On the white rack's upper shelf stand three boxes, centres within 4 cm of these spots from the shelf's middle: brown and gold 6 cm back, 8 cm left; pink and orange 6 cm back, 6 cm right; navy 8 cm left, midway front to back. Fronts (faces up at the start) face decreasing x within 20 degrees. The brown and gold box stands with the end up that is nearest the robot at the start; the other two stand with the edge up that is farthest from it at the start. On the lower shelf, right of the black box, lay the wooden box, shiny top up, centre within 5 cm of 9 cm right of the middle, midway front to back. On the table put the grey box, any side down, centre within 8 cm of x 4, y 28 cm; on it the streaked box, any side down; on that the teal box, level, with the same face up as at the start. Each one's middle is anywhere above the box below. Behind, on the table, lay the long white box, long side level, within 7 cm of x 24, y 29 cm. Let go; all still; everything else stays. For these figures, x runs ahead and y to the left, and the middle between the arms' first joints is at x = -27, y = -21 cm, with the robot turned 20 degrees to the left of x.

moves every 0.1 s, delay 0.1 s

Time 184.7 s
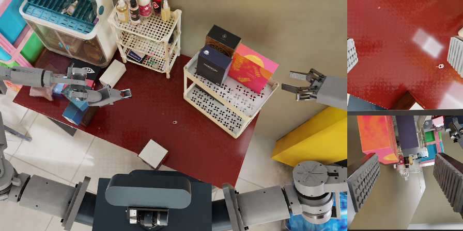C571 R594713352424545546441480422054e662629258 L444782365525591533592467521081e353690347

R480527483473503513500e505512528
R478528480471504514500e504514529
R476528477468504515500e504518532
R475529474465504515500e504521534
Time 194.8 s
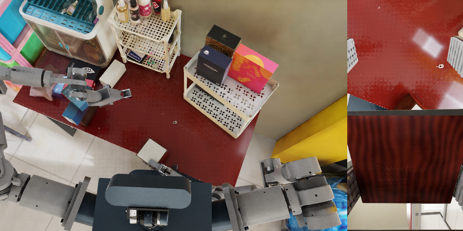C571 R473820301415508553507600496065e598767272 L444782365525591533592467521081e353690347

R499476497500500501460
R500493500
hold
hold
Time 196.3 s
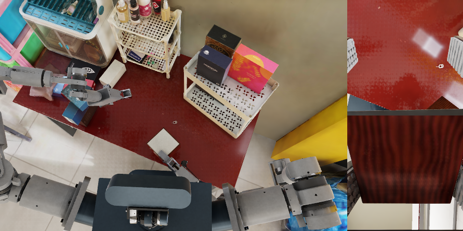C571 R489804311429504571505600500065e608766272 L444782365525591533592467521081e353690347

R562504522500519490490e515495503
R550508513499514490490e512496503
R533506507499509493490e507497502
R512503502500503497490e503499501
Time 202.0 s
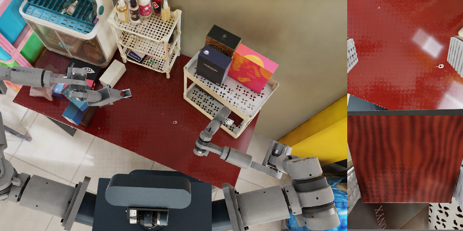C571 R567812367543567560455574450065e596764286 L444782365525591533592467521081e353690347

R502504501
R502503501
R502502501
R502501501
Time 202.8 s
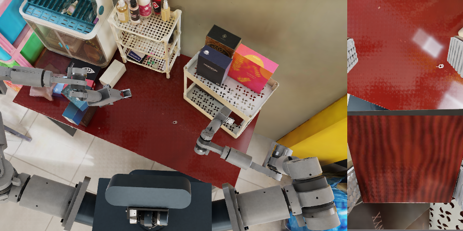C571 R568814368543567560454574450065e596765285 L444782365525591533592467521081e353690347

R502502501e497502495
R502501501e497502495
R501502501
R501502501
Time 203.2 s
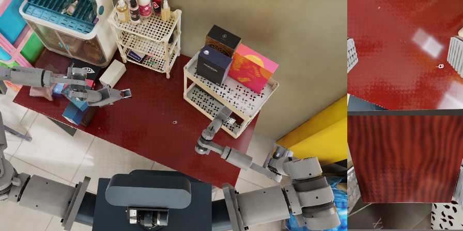C571 R570815368543567560455574450065e596765284 L444782365525591533592467521081e353690347

R501501501
R501501501
hold
hold
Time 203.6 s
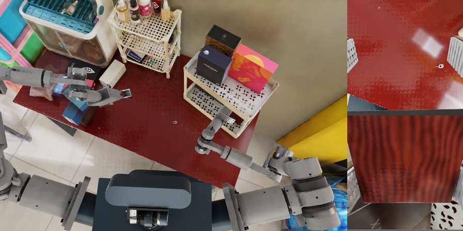C571 R569815369543567560455574450065e596765284 L444782365525591533592467521081e353690347

hold
hold
R500500500501501500516
R500500500501501500516
R500500500500500500515
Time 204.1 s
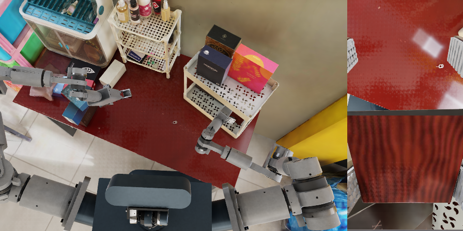C571 R570815369544566561455574451069e596765284 L444782365525591533592467521081e353690347

R500500500500500500508
hold
hold
hold
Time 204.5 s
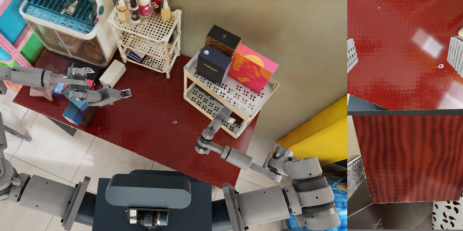C571 R570815369544566561455574451079e596765284 L444782365525591533592467521081e353690347

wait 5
R499506499498500502500
R499512498496500503500
R500508499497500502500
R500506499497500502500
R499508498496500503500e496503493
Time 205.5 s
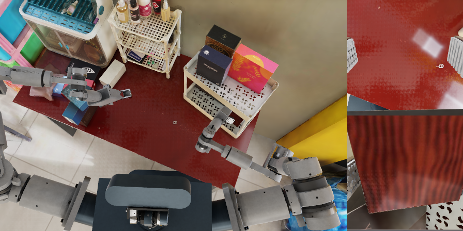C571 R569818369541571558452570448079e596765283 L444782365525591533592467521081e353690347

R492491490499500501500e489504489
R485476479502501499500
R477474475504500498500
R477476474504500497500
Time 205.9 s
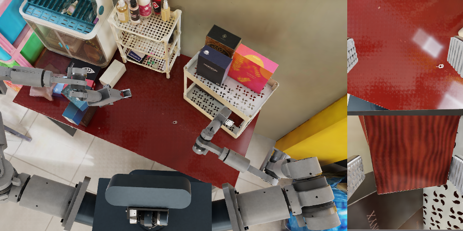C571 R566813363542570558452571449079e592767280 L444782365525591533592467521081e353690347

R484486482502499498500
R491495491501499500500e499498507
R495497495e502497512
R496496497501500499500
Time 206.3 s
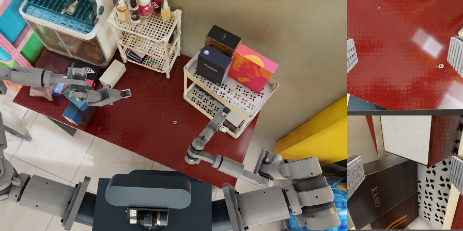C571 R559807356543567560454574450079e588767279 L444782365525591533592467521081e353690347

R496496496
R498498496
R497498497501500499500e501498508
R497498497e502497511
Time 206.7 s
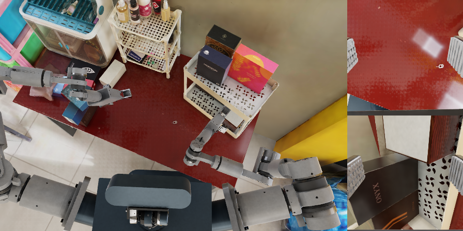C571 R558806355544566560455575451079e587767280 L444782365525591533592467521081e353690347

R498497499
R498498498
R498499498
R498499498
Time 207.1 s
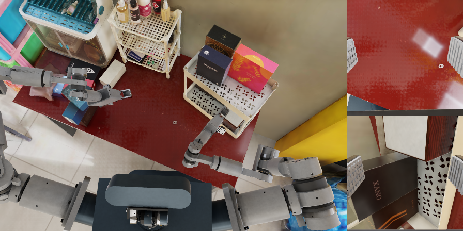C571 R557805354545566561455575452079e587766283 L444782365525591533592467521081e353690347

R499499498501500500500e502497509
R499499498e503497510
R499498500
R498499499
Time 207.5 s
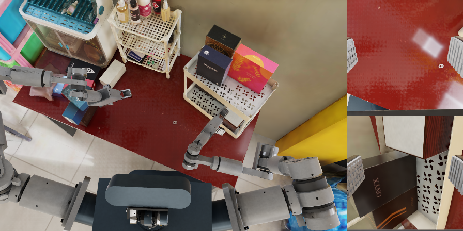C571 R556804353544565562455575452079e587765285 L444782365525591533592467521081e353690347

R498499498
R499499498
R499499498501500499500
R498499498e500498507
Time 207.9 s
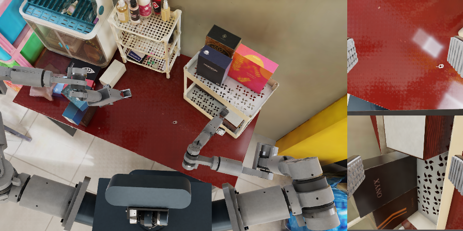C571 R556804353545565562456576453079e587765285 L444782365525591533592467521081e353690347

R498499498e500497508
R498498500
hold
hold
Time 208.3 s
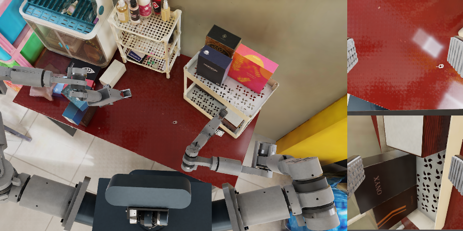C571 R555804352545564562456576453079e586765287 L444782365525591533592467521081e353690347

hold
hold
hold
hold
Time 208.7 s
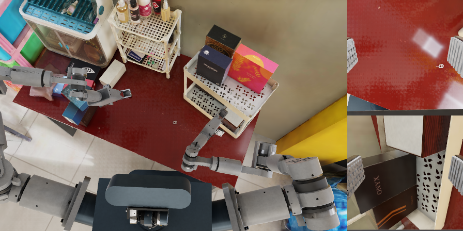C571 R555804352545564562456576453079e586765287 L444782365525591533592467521081e353690347

hold
hold
hold
hold
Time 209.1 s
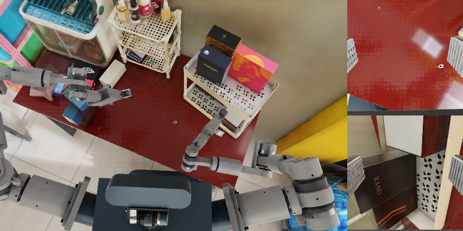C571 R555804352545564562456576453079e586765287 L444782365525591533592467521081e353690347

hold
hold
hold
hold
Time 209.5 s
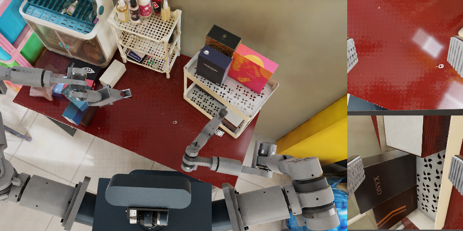C571 R555804352545564562456576453079e586765287 L444782365525591533592467521081e353690347

done
